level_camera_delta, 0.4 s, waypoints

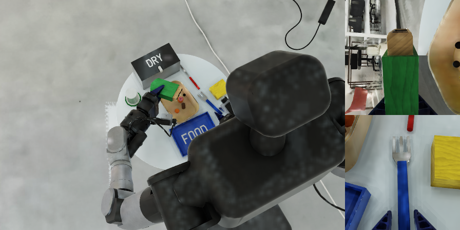R 189 1365 411, -53 64 55, 72 0 70, 25. L -36 1254 465, 54 30 79, -1 94 -34, 24. Camera 1377, 0 96 28, 100 0 0

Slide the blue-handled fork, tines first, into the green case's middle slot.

R500500500500500500475 L500500500500500500476
